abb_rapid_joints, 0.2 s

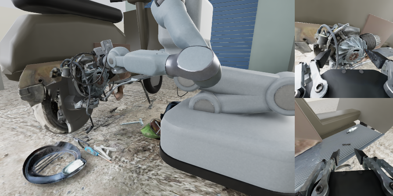R joints -74 62 38 117 54 -40 48, 491 -459 356, 72 -42 -55, -51 -86 -1, 49. L joints 103 -61 -49 -132 -43 16 10, 428 232 472, 92 -34 -17, -30 -93 20, 101. Camera -317 909 551, 49 -83 -26, -86 -51 -1
T_ROB_R: MoveAbsJ [-73.9,62.4,37.9,116.9,54.5,-39.6,47.5], vmax, fine, tool0;
T_ROB_R: g_MoveTo 48.6;
T_ROB_L: MoveAbsJ [103.2,-61.2,-48.7,-132.3,-42.7,15.6,10.3], vmax, fine, tool0;
T_ROB_L: g_MoveTo 101.1;

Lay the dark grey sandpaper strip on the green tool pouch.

T_ROB_R: MoveAbsJ [-72.4,61.1,35.4,116.2,56.1,-37.5,51.4], vmax, fine, tool0;
T_ROB_R: g_MoveTo 48.1;
T_ROB_L: g_MoveTo 101.4;
